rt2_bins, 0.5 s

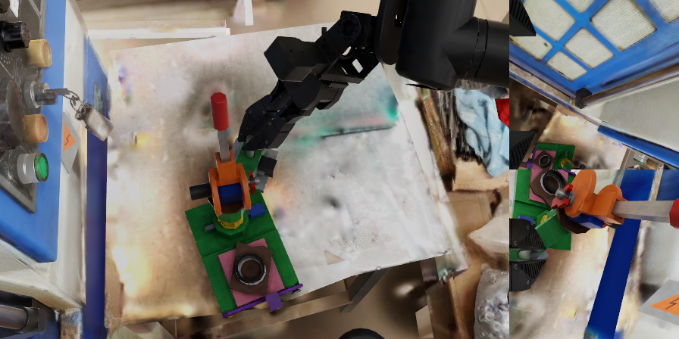R 452 -241 162, 20 61 -76, 95 -33 -1, 11. L 265 234 528, 54 -9 -84, -16 -99 0, 108. Camera 169 35 1039, 26 -26 -93, -71 -71 0

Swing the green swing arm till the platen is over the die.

0 103 124 128 128 128 128 255 128 128 128 128 128 128 0
